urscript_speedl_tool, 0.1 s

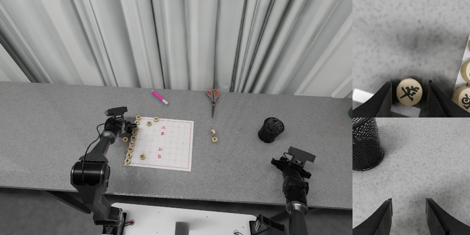R 480 826 343, 33 65 69, 90 -1 -43, 36. L -260 891 541, -9 89 45, 98 0 19, 36. Camera 905, 0 82 57, 100 0 0

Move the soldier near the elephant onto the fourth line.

speedl(in_tool([0.000, 0.000, 0.000, 0.00, 0.00, 0.00]), a=5) # right
rq_move(164) # right
speedl(in_tool([0.000, 0.000, 0.000, 0.00, 0.00, 0.00]), a=5) # left
rq_move(162) # left
